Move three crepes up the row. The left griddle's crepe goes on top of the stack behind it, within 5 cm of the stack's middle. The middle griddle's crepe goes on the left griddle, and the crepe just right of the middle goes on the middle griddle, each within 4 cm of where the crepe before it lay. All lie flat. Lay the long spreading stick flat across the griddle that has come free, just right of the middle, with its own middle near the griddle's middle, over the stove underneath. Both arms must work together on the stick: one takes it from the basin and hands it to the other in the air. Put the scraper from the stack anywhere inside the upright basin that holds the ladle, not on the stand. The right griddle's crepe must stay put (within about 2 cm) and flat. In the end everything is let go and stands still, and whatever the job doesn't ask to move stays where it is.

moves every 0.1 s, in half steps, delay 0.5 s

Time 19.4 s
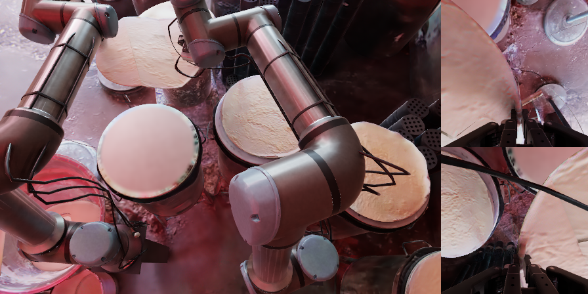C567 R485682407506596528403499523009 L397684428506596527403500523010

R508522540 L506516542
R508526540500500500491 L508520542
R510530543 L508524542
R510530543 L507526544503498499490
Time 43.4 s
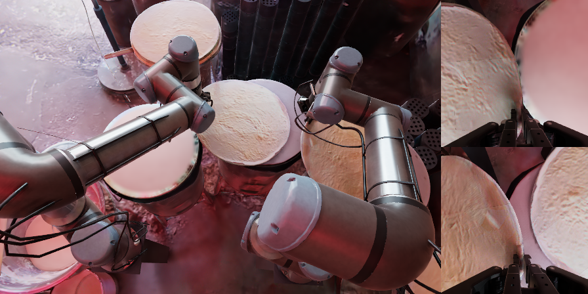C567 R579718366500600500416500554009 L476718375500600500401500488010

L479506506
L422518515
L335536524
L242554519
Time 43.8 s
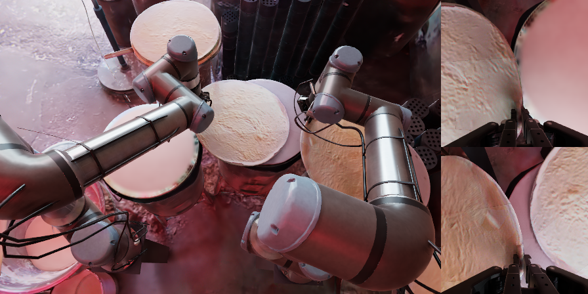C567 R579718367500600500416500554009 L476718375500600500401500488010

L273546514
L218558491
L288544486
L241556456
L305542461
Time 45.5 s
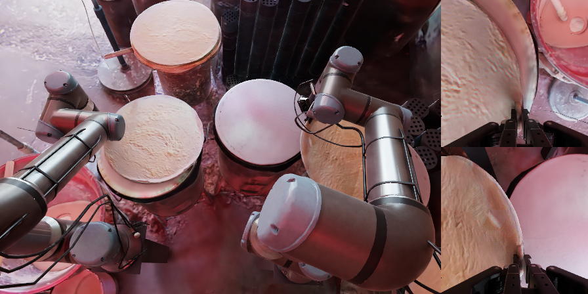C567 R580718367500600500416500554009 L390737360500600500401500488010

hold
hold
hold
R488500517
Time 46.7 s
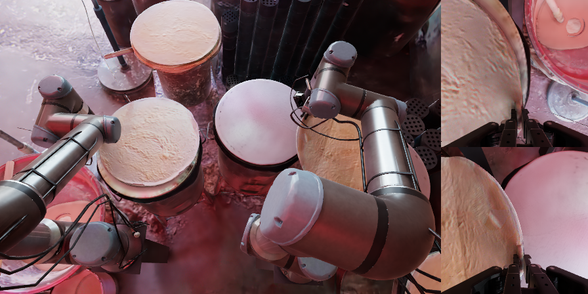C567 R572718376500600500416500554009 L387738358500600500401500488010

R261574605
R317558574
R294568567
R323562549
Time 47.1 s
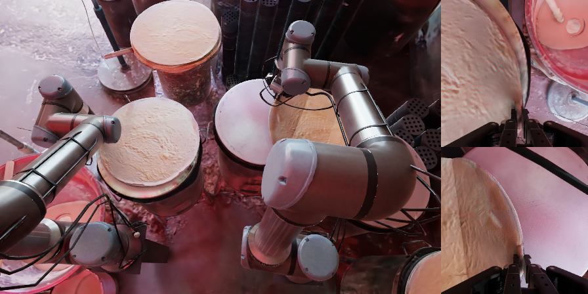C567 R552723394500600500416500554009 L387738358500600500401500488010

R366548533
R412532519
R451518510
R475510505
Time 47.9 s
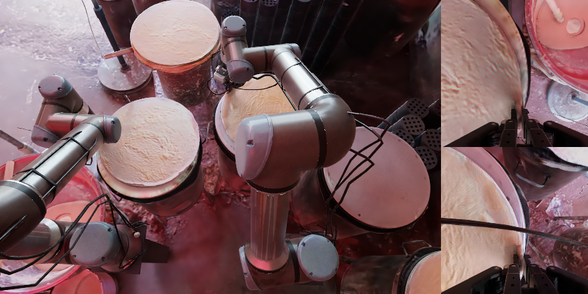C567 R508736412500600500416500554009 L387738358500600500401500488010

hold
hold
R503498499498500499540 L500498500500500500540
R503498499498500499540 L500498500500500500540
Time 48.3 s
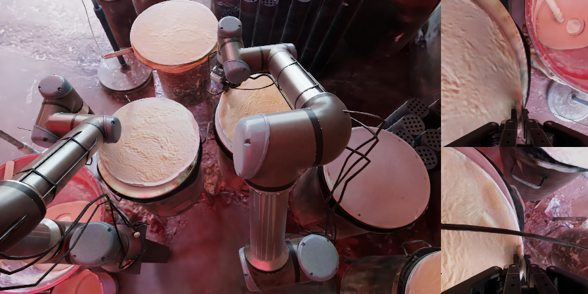C567 R507737412500600500416500554009 L388738358500600500401500488010

R506456494498498499540 L500472500500500500540
R510412488500498500540 L500448500500500500540
R520390477500482500540 L485424481500500500540
R527376467502466501529 L470408461500500500528
R538374453502452501515 L450398432500500500513
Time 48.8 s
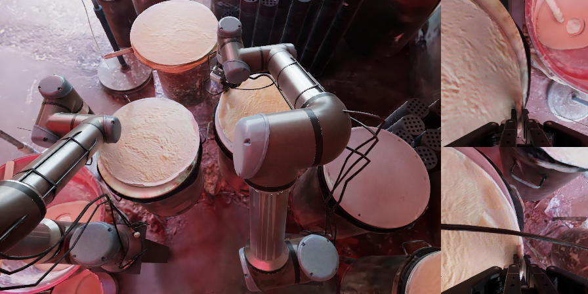C567 R507737412500600500416500554009 L388738358500600500401500488010

R545372443502444501513 L433394412500500500512
R552372435500438500505 L424392396500500500506
R556370430500436500500 L416392388
R556368428500436500500 L413392383
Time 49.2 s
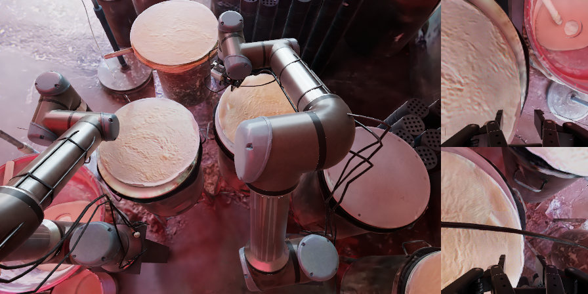C567 R508728410500600499414500550049 L387731357500600500401500488050

R557368426500434500500 L414392381
R558368424500434500500 L413392378
R543400442500450500500 L435418408
R543400442500450500500 L435418408
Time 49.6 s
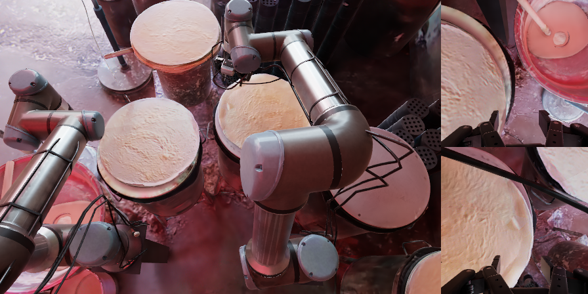C567 R513714405500600500405500532062 L380720348500600500401500488061

R530428459500466500500 L453442435
R522450471500476500500 L468460454
R514468483502486501500 L481476473
R507482492502494501500 L492488487
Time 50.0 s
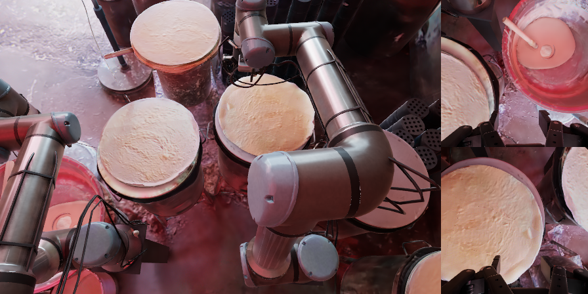C567 R521697395500600500400500502062 L368706333500600500401500488061

R503490497 L495494494
R501494498 L499496497
hold
hold
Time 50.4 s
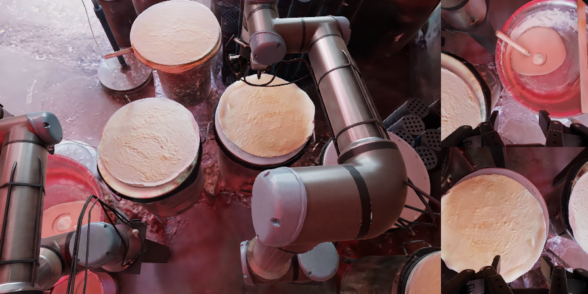C567 R524689390500600499401500488062 L363700325500600500401500488061

hold
hold
L494504500
L475514499
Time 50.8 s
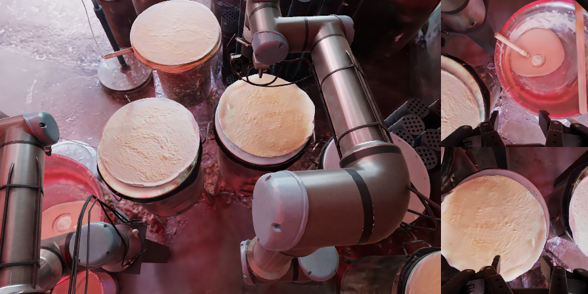C567 R525688390500600500401500487062 L362699325500600500401500488061

L448530492
L415550484
L381572467501498498500
L350592444
L325612417503498499500
L308628383503498499500
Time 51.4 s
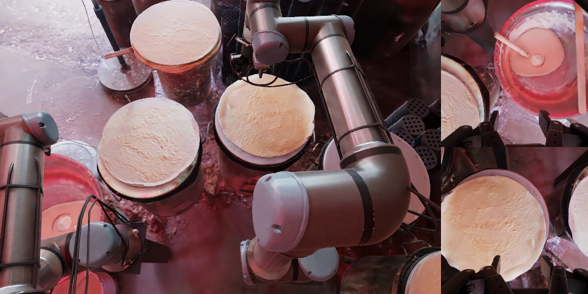C567 R525688390500600500401500487062 L361699325500600500401500488061

L350604398
L349614368503498499500
L354624339503496499500
L385600365
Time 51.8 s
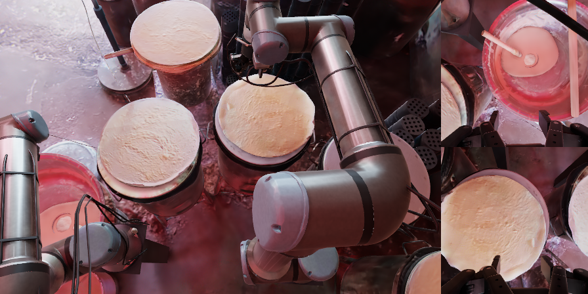C567 R525688390500600500401500487062 L346708320500600501401500487061

L387612332
L398622306504498499500
L423598339
L432608317
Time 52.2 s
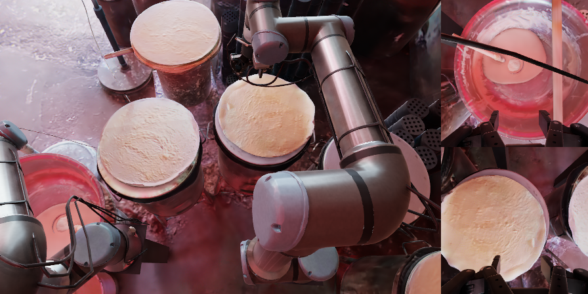C567 R525688390500600500401500487062 L325721307500600502401501486061

L448610305504498501500
L460612294
L475608299
L488594324
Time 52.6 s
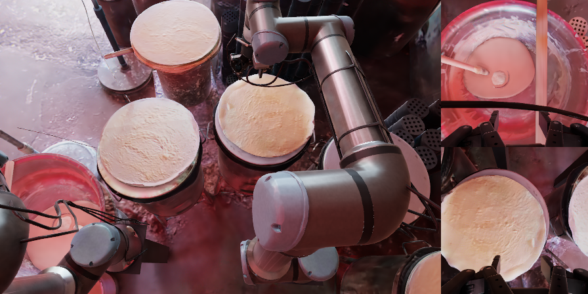C567 R525688390500600500401500487062 L313732289500600503401501485061

L498572365501498503500
L504548413
L505530449
L506516475
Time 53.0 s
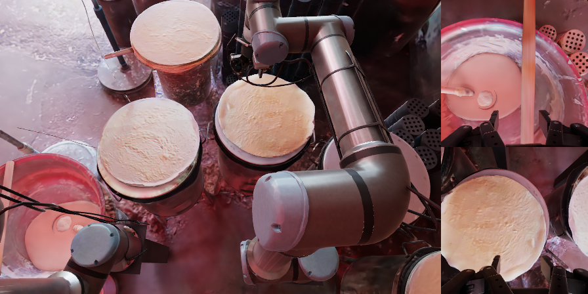C567 R525688390500600500401500487062 L305745267500600504401501484061

L504510487
L504506495
L503506497
L503504499
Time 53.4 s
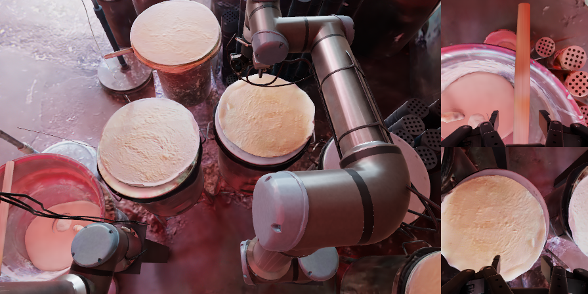C567 R525688390500600500401500487062 L304754248499600505401500484061

hold
hold
hold
hold
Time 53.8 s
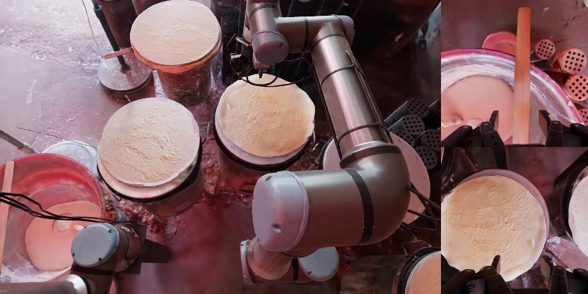C567 R525688390500600500401500487062 L304755247498600505401499483061

hold
L493522502
L484574505500502500500
L477624505500504500500
L477638505500506500500
L484612503
L491574503
L497542503
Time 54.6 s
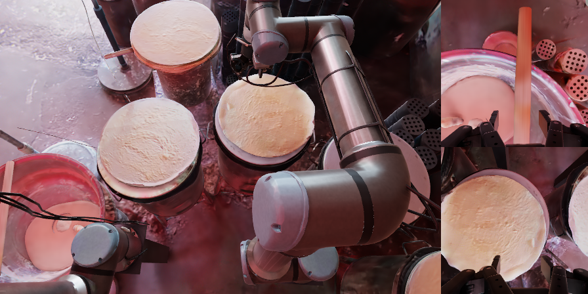C567 R525688390500600500401500487062 L304757247499600505401500483061

L499520502
L499510502
hold
hold
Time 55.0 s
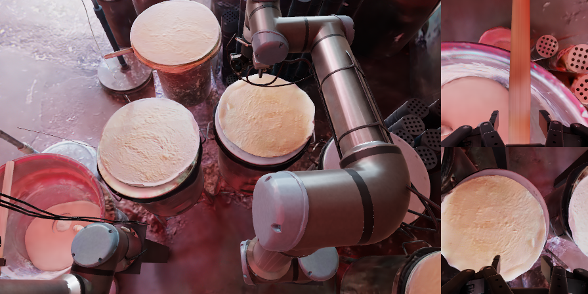C567 R525688390500600500401500487062 L301771247499600505401500485061

hold
hold
L500498500500500500460
L500498500500500500460
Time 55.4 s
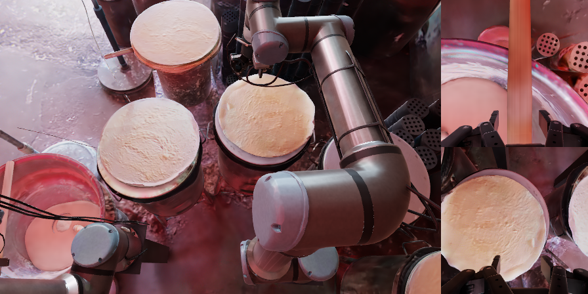C567 R525688390500600500401500487062 L301775247499600505401500486061

L500498500500500500460
hold
L500498500500500500460
L500498500500500500464
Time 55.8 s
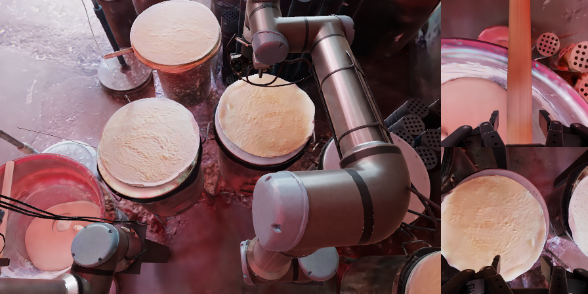C567 R525688390500600500401500487062 L301775248499600505401500486061

L498498499500500500465
L498498499500500500465
hold
hold
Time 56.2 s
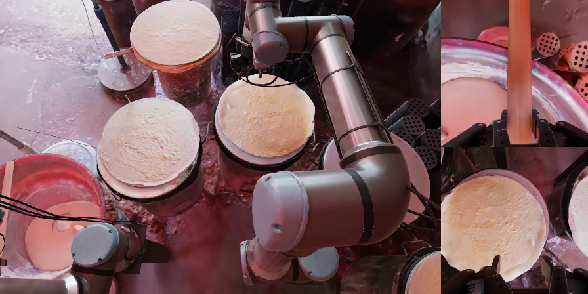C567 R525688390500600500401500487062 L301775248499600505401500486035

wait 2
L503456503
L507414504
L522376515
L537354528498500499490
L558352543
L577356556496500499490
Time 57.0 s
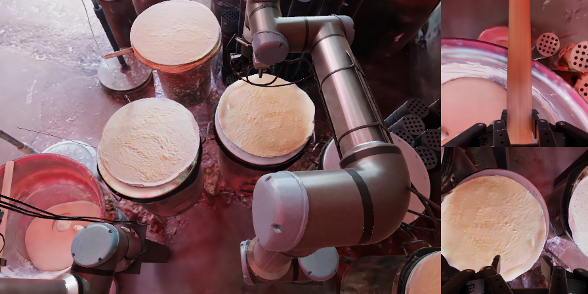C567 R525688390500600500401500487062 L301774248499600505401500486035

L591364564494500498490
L599368571494500498490
L603370572494500498490
L604372575
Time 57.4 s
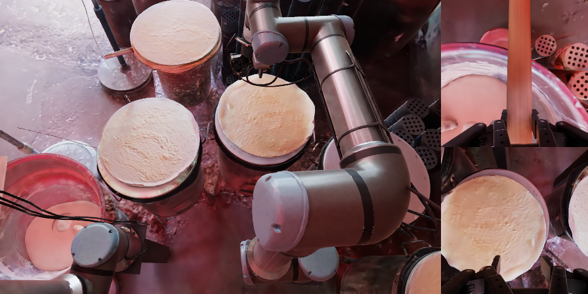C567 R525688390500600500401500487062 L303759250499600505401500486035

L604374575494500498490
L604374575
L581406555
L556436536
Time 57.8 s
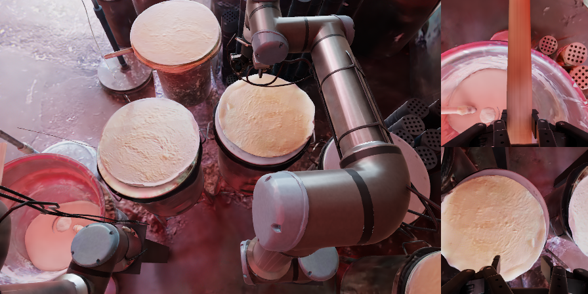C567 R525688390500600500401500487062 L314742258499600503401500486035

L531464520
L516484509
L507492504
L504498501
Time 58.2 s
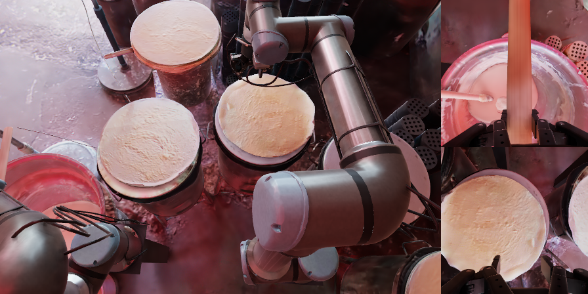C567 R525688390500600500401500487062 L326726267500600501401500486035

hold
hold
L498504499
L498504499
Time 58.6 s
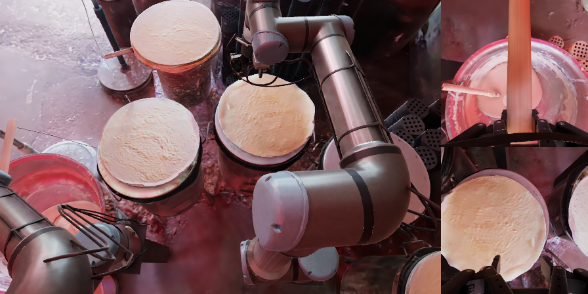C567 R525688390500600500401500487062 L330722270500600500401500486035

L498504499
L499504497
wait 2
L500500506
L497496524500506500490
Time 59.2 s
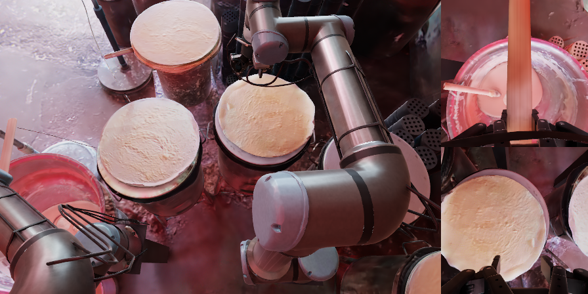C567 R525688390500600500401500487062 L330722270500600500401500486035

L493492550500514500490
L488486586500522500490
L486480624500532500490
L491476663500542500490
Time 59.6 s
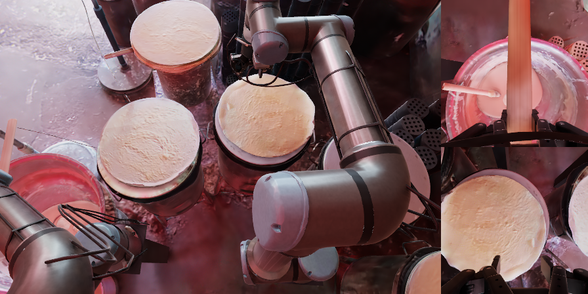C567 R525688390500600500401500487062 L330722270500600500401500486035

L500474699500552500490
L517472734499560502490
L540470764499568502490
L540476712499554502490
L566476729500558500490
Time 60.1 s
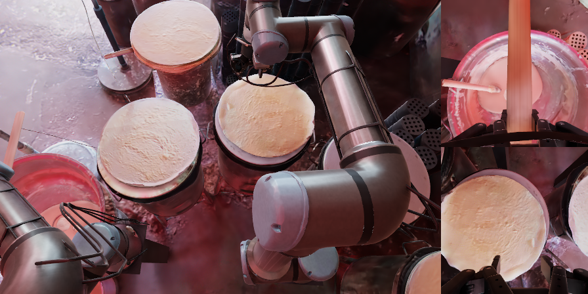C567 R525688390500600500401500487062 L329721278500600500400500495035

L596478746500564500490
L585482697500552500490
L621482723500560500490
L661482740500566500490
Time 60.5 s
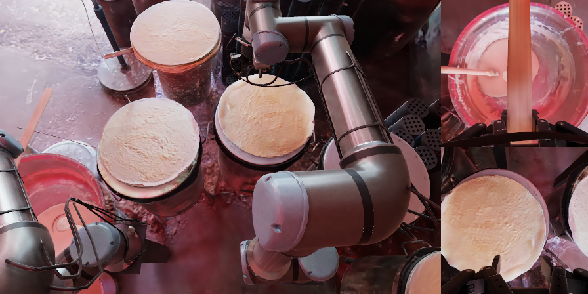C567 R525688390500600500401500487062 L330718305500600500402500518035

L639484693500554500490
L682484708500562500490
L642488649500546500490
L688488668500556500490
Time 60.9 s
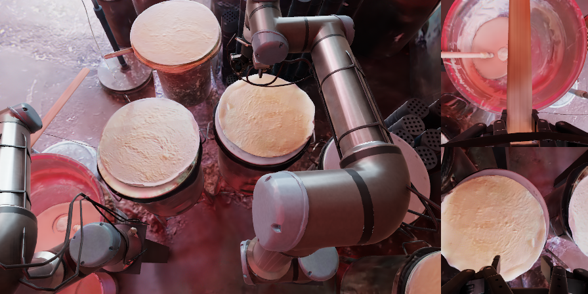C567 R525688390500600500401500487062 L340716334500600500410500544035

L738490678500564500490
L703492642500552500490
L750494644500560500490
L689494599500544500490
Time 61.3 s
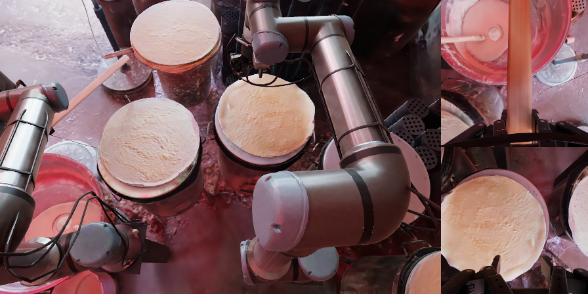C567 R525688390500600500401500487062 L358714359500600500424500565035

L734496601500552500490
L775498593500558500490
L730498570500548500490
L764500560500554500490
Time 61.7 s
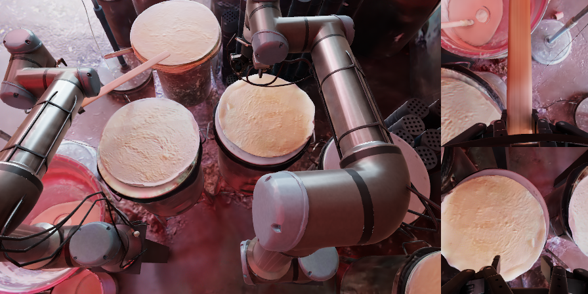C567 R525688390500600500401500487062 L379714376500600500439500579035

L780500542500556500490
L726500527500544500490
L741502513500546500490
L740502498500546500490
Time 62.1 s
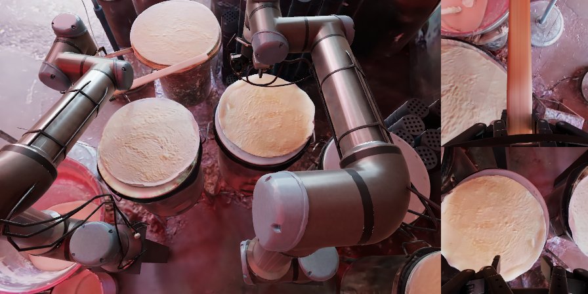C567 R525688390500600500401500487062 L411714391500600500460500592035

L743504487500546500490
L729504478500542500490
L695502473501536498490
L646502475501526498490
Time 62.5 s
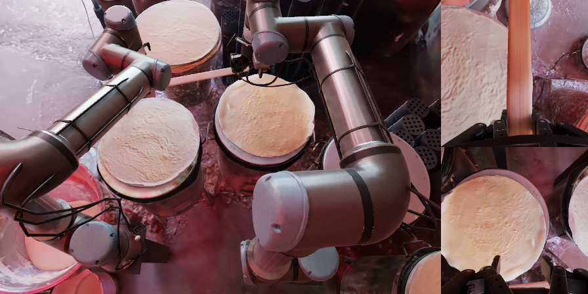C567 R525688390500600500401500487062 L437714395500600500477500597035

L596500482501518498490
L556498488500510500490
L531496495
L518496497
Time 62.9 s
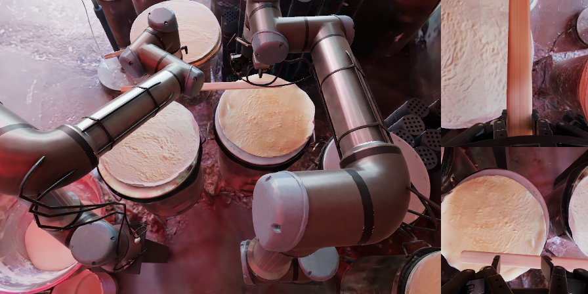C567 R525688390500600500401500487062 L464715395500600500496500600035

L509496499
L507496498
L504496499
hold
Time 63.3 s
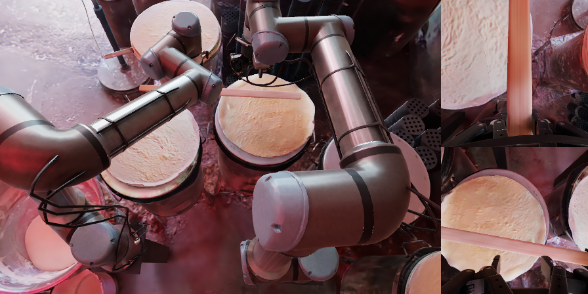C567 R525688390500600500401500487062 L478715392500600500505500600035

hold
hold
hold
hold
